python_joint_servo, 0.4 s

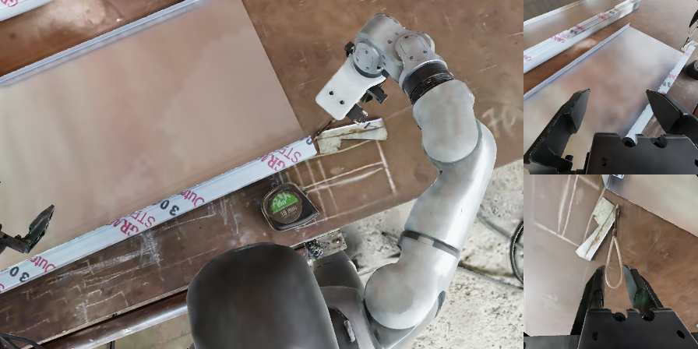R joints -93 -61 101 41 18 -27 70, 307 -238 71, -9 5 -99, 90 44 -6, 25. L joints -12 70 26 4 -31 37 -70, 289 281 162, 58 -57 -58, -69 -72 1, 81. Camera 99 -7 956, 14 -5 -99, -32 -95 0
right.servo_j([-1.616, -1.062, 1.766, 0.711, 0.315, -0.478, 1.219])
right.gripper.move(0.025)
left.servo_j([-0.218, 1.230, 0.449, 0.070, -0.534, 0.651, -1.229])
left.gripper.move(0.081)

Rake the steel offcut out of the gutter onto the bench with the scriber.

right.servo_j([-1.603, -1.058, 1.767, 0.761, 0.315, -0.519, 1.226])
right.gripper.move(0.000)
left.gripper.move(0.082)
